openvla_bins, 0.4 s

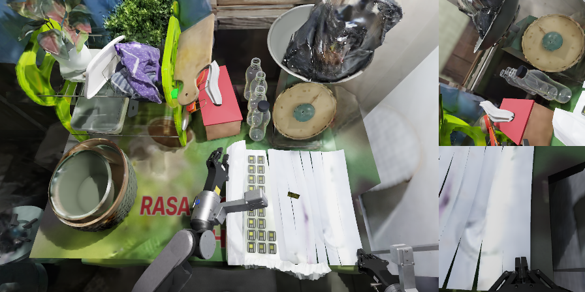R 450 339 788, -10 -31 94, 100 -4 9, 0. L 10 26 716, 23 -74 63, 46 65 60, 24. Camera 892, -2 -45 -89

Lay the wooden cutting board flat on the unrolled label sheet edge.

128 128 128 128 128 128 0 118 119 121 137 127 123 108
